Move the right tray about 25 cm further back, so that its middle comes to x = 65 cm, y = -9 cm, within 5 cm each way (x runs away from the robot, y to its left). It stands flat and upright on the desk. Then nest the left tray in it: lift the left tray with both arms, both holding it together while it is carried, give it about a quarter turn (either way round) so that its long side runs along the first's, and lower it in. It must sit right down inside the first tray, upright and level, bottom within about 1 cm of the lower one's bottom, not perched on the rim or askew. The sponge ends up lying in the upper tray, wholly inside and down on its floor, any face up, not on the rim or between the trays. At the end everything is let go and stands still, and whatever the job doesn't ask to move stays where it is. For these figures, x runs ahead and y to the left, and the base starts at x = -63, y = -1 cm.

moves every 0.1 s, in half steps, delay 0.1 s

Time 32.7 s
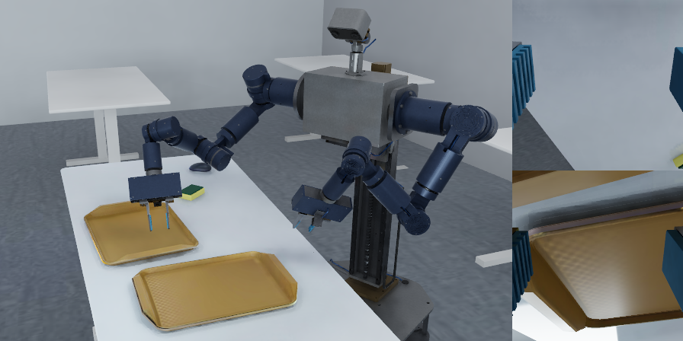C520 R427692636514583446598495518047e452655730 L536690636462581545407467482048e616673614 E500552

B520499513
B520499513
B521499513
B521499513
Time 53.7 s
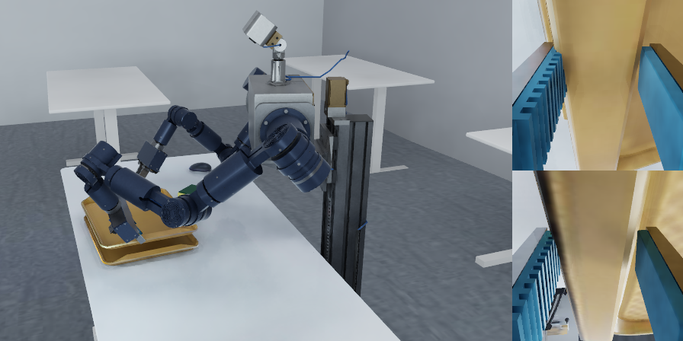C520 R388693726450581470544494410027e473676771 L415694626531582547459467585025e453644564 E500552

R502522502 L500520502
R500522500 L500522502
R500526500 L500526500
R502520500 L500520500
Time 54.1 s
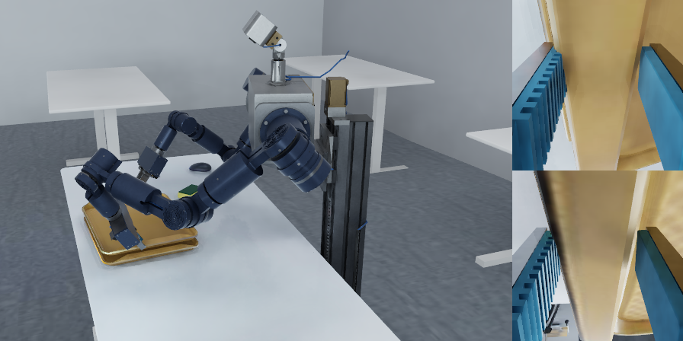C520 R388698727450581470544494410027e477678772 L415699626531582547459467585025e454646565 E500552

R502516500 L500514500
R500516500 L500516500
R500508500500502500514 L500510500500502500514
R500502500500502500509 L500500500500502500511
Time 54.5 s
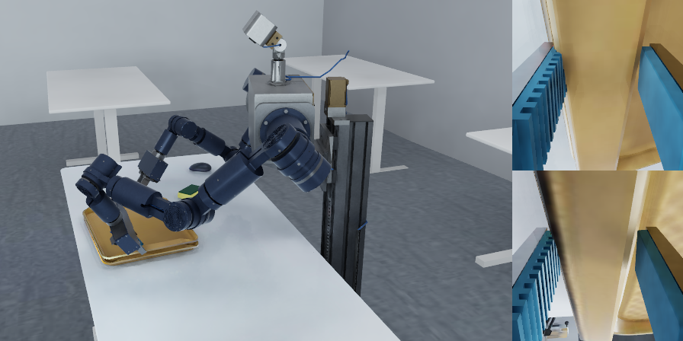C520 R388702727450581470544494410030e479679772 L415703626531582548459467585028e454647565 E500552

hold
hold
hold
hold
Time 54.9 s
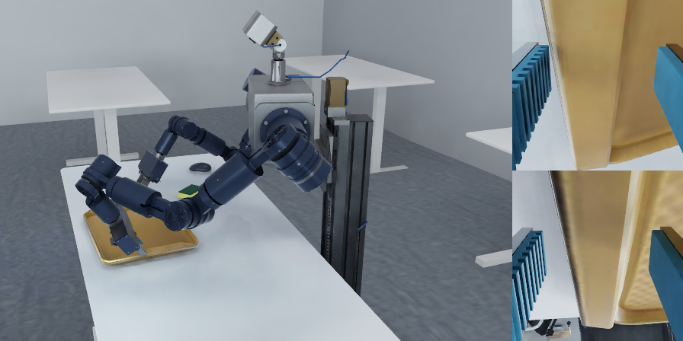C520 R388702727450581470543494410037e479679772 L414703626531582547459467585036e454646565 E500552

hold
R500488500500500500511 L502484496500500500511
R500476502500500500511 L505468492500500500511
R502462504 L509454481
R504452504 L514444473
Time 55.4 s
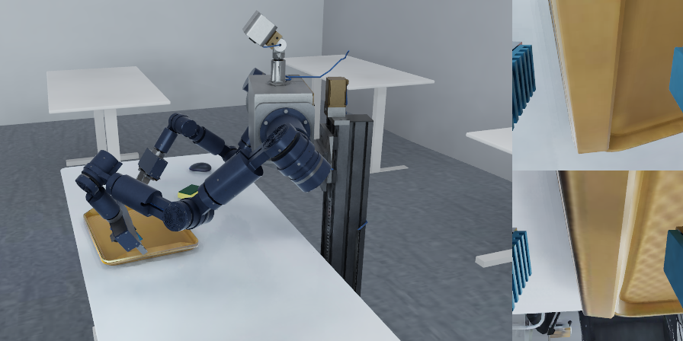C520 R388699728450581471543494410048e477678772 L415698625531582547459467585047e454646564 E500552

R509450511500500500540 L523444464
R517450515500500502540 L529446456
R519456515500500502526 L527454458
R519464515500500500505 L523460464
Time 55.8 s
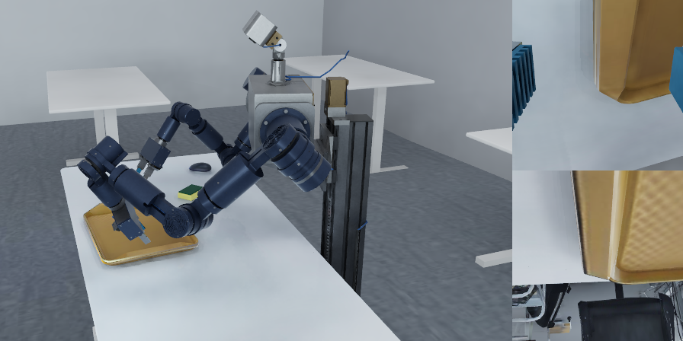C520 R391688730449581470543494410089e473676772 L420686617531583547459467585047e455648558 E500552

R515470513 L518466469
R511474511 L516472473
R506486506 L509486487
L502496498
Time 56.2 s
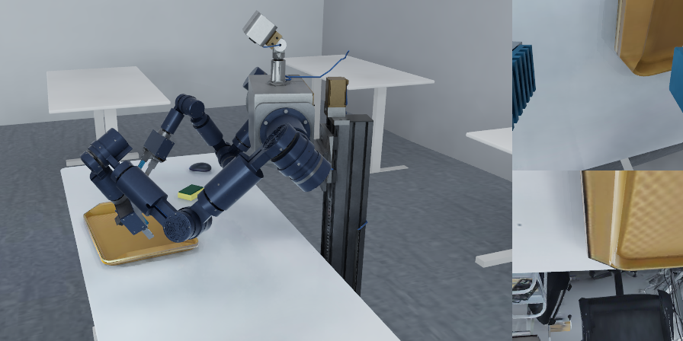C520 R394683732449581470543494410092e471674773 L424679611531583547460467585047e456649555 E500552

Le499496490
Le499496490
hold
hold
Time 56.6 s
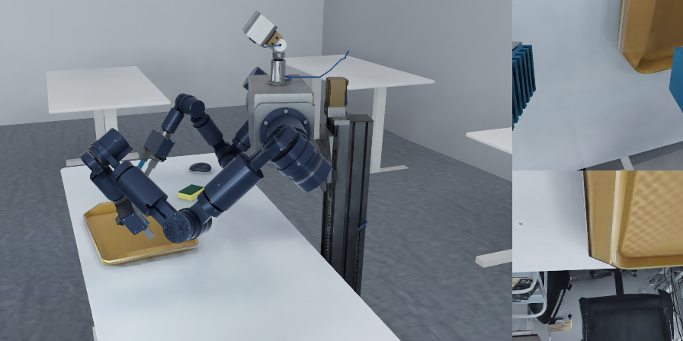C520 R394682732449581470543494410092e471674774 L424679611532582547459467585047e456649553 E500552

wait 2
R508504505504496498500e501498508
R527516520510486495500e505494536
R553532542521474491500e515490569
R578544562529464488500e523482594
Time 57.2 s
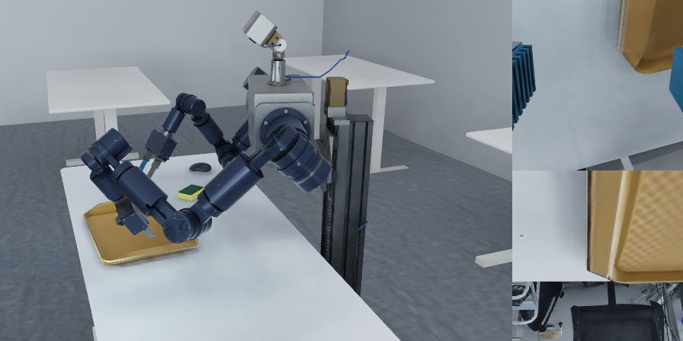C520 R398685736453584471550498413092e472673779 L424679610532582547459467585047e456649553 E500552

R601552577531456482500e531472606
R616552588534454476500e536462609
R624546593532456472500e537454603
R618536585528462472500e536452587
